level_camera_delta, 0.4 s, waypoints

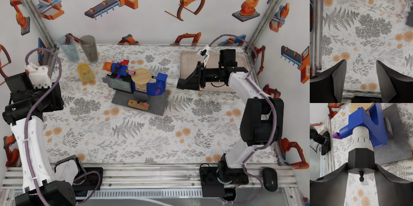R 141 750 520, -96 23 14, 25 57 78, 43. L -373 720 406, -7 71 70, 99 0 10, 51. Camera 954, 2 87 49, 100 -2 0

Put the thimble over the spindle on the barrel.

R498498498459498514457 L500500500500500500501
